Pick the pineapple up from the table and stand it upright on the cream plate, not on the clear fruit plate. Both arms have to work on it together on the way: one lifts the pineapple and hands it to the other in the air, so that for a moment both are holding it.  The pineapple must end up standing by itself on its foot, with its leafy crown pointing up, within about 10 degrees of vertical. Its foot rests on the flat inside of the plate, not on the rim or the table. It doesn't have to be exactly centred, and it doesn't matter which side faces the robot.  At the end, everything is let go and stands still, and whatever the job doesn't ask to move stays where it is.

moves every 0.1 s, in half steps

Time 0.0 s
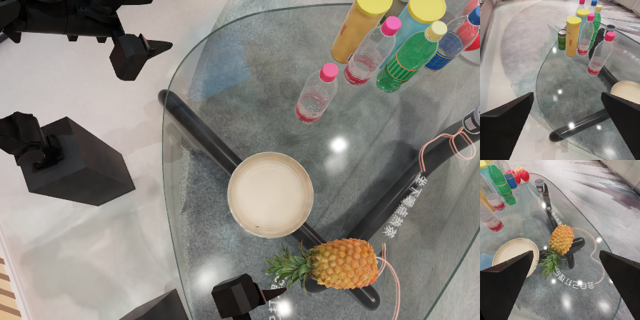C577 R521629219569565530540500408087 L470627334572562532540500408086

R495514507501502503500
R489526511502506507500
R474560522504518517500
R463582529508530524500
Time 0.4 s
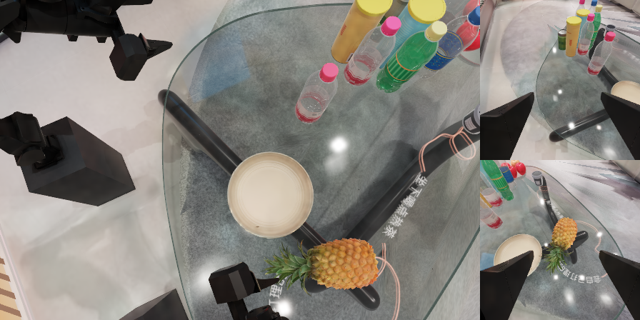C577 R517637223567570526533504406086 L470627334572562532540500408086

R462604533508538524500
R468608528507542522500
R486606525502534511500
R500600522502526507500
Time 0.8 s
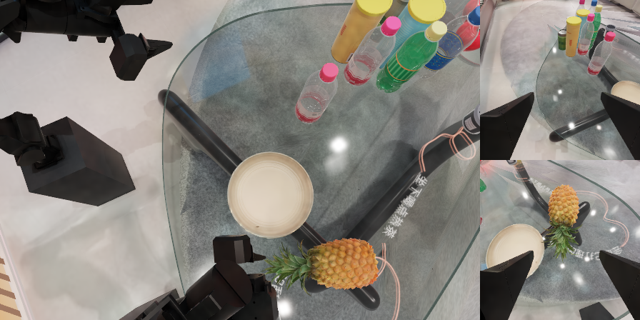C577 R512658229563577512508509401086 L470627334572562532540500408086

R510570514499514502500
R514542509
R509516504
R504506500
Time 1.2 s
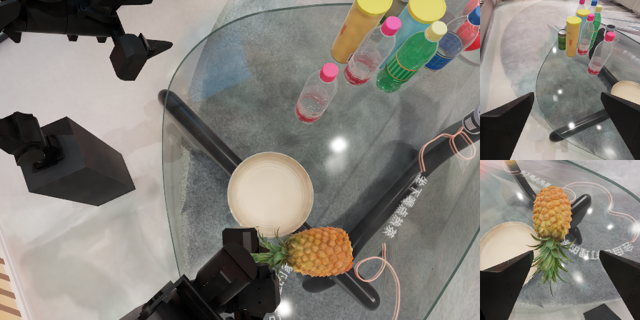C577 R514666230563577509504509400086 L470627334572562532540500408086

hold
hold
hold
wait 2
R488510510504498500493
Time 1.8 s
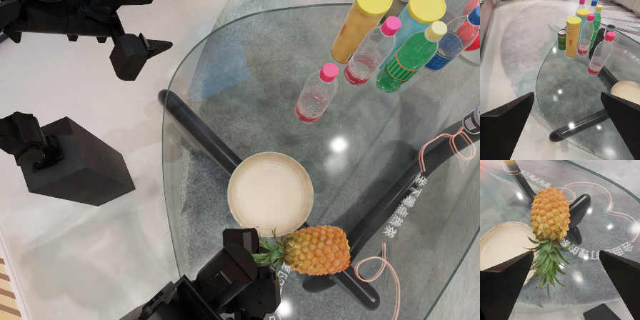C577 R514666230563577510504509400084 L470627334572562532540500408086

R477522521506496500493
R460546536513496501491
R451564543518500503500
R474568535514502503490
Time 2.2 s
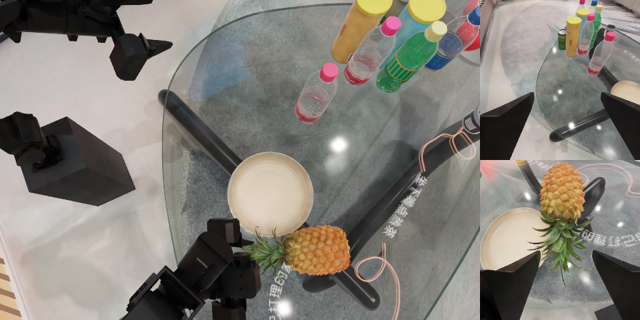C577 R507676237562577517505518402070 L470627334572562532540500408086

R501560526508504501500
R514542514503504499489
R510528508
R507512503500502500460
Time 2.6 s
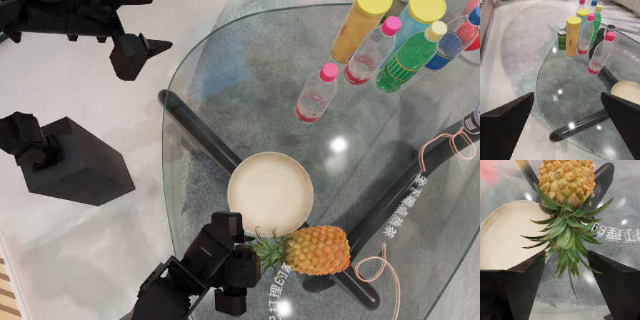C577 R508683240562576518504520402051 L470627334572562532540500408086

R502506501500500500460
R502498501500500500460
R500500500500500500472
R499500502500500500475
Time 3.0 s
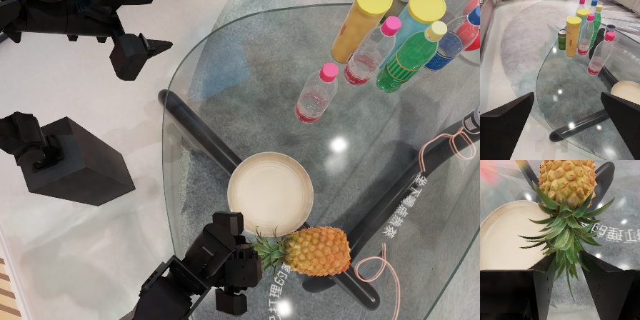C577 R509684240562576518503520402026 L470627334572562532540500408086

R500502500500500500475
R500500500500500500475
R501482503504504501490 L506500490501504498500
R500462504509506505490 L510502478500508496500
R501422515527520514490 L522506455501518487500
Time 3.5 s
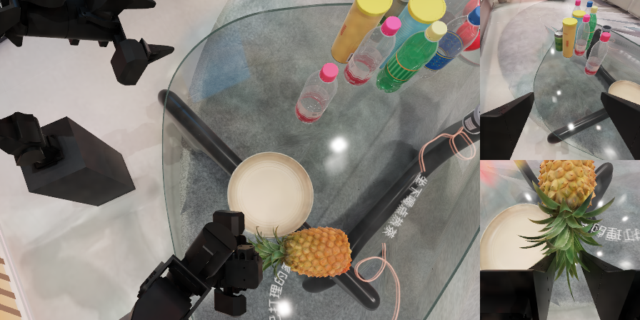C577 R508679241560578519499524403026 L472628331574560529536500407086

R501396524541532522490 L528508438499524480500
R502384533555544530490 L533508425499530474495
R503386537559548535490 L531508424499532470495
R503396542562552541490 L531510424500534466495
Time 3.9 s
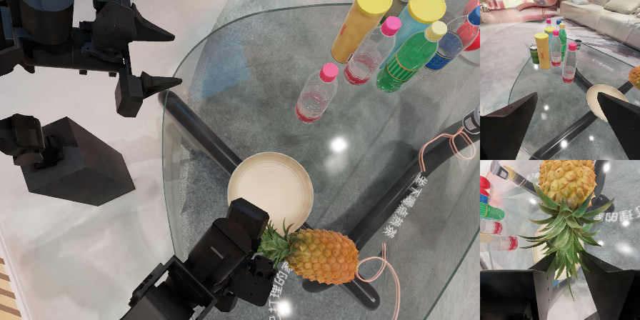C577 R509657247552580530463553423026 L478630316589545512516494401079

R502402546562554545490 L530508426501534464500
R502410550562554551490 L530510426499534463500
R502416552558554554490 L529510425499534463500
R503422555555552557490 L530510426500534466500
